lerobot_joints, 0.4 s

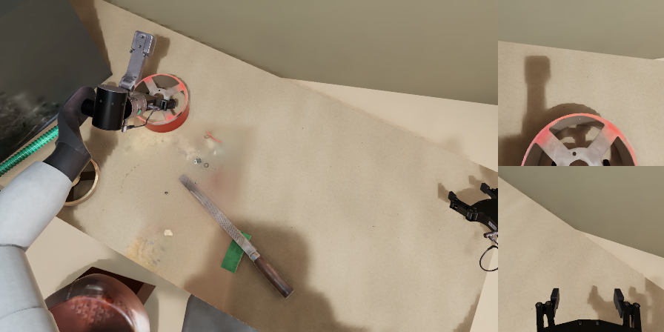R joints 0 29 33 -97 -7 41 66, 468 -426 134, 76 33 -56, 39 -92 -1, 71. L joints -65 44 75 -61 -83 43 9, 640 322 57, 57 -9 -81, -16 -99 0, 59. Camera 163 16 961, 34 5 -94, 14 -99 0
{"right_j1.pos": 0.0, "right_j2.pos": 28.7, "right_j3.pos": 32.9, "right_j4.pos": -97.0, "right_j5.pos": -7.0, "right_j6.pos": 40.5, "right_j7.pos": 66.4, "right_grip.pos": 100, "left_j1.pos": -64.7, "left_j2.pos": 44.2, "left_j3.pos": 74.7, "left_j4.pos": -60.8, "left_j5.pos": -83.2, "left_j6.pos": 43.0, "left_j7.pos": 9.3, "left_grip.pos": 84}

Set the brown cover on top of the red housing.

{"right_j1.pos": 0.0, "right_j2.pos": 28.7, "right_j3.pos": 32.9, "right_j4.pos": -97.0, "right_j5.pos": -7.0, "right_j6.pos": 40.5, "right_j7.pos": 66.4, "right_grip.pos": 100, "left_j1.pos": -64.8, "left_j2.pos": 44.3, "left_j3.pos": 74.8, "left_j4.pos": -61.0, "left_j5.pos": -83.4, "left_j6.pos": 43.4, "left_j7.pos": 9.3, "left_grip.pos": 100}
